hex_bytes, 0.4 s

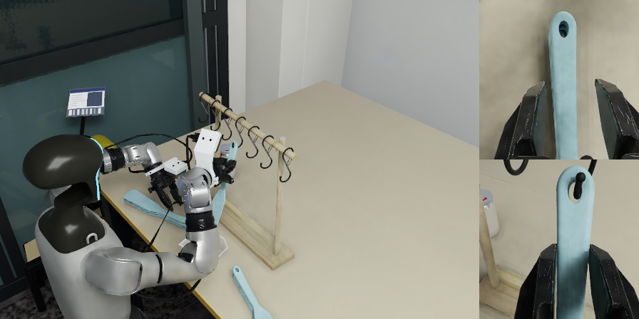R -26 684 979, 49 21 84, 87 -9 -49, 20. L -187 886 1050, 46 77 -44, -55 -14 -82, 32. Camera 957, 0 57 82, 100 0 0

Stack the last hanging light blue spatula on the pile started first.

8348097A5995616865FFF7917B9600940A6B6BF994
